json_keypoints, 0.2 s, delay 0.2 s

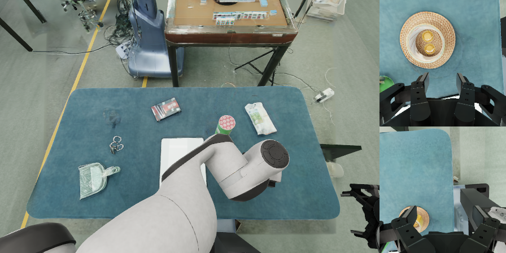R 245 -471 316, 0 0 -100, -100 1 0, 85. L 367 -209 149, 1 1 -100, -98 19 -1, 44. Camera 255 -27 860, 40 4 -91, 4 -100 -2
{"right": {"points": [244.9, -470.9, 435.9, 297.5, -472.2, 316.0, 192.5, -470.8, 315.9]}, "left": {"points": [365.6, -210.0, 269.1, 335.3, -203.2, 148.9, 397.9, -215.4, 149.3]}}

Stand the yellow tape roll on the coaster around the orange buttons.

{"left": {"points": [364.7, -190.9, 285.8, 333.7, -184.2, 165.8, 396.3, -196.6, 165.9]}}
